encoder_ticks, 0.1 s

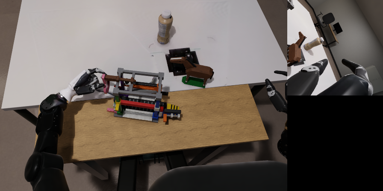R joints -10 -66 23 -23 5 6 -53, 427 -341 316, 85 52 -1, 25 -38 89, 26, tips -1 92 171, -1 139 178, -14 100 120, -32 100 120, -50 102 118. L joints -47 31 -25 55 -52 -19 -53, 526 176 194, -24 -93 26, 97 -24 3, 32, tips -1 98 165, -5 146 174, 7 102 116, 26 106 115, 44 111 111. Camera 117 64 872, 44 -3 -90, -8 -100 0
1938,1297,2306,1789,2109,2116,1447,26,-1,92,171,-1,139,178,-14,100,120,-32,100,120,-50,102,118,1516,2404,1761,2671,1462,1833,1442,32,-1,98,165,-5,146,174,7,102,116,26,106,115,44,111,111

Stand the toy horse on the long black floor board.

1938,1297,2306,1789,2109,2116,1447,29,-1,92,171,-1,139,178,-14,100,120,-32,100,119,-50,102,118,1506,2409,1765,2698,1455,1830,1419,38,-1,98,165,-5,145,174,7,102,116,26,106,115,44,111,111
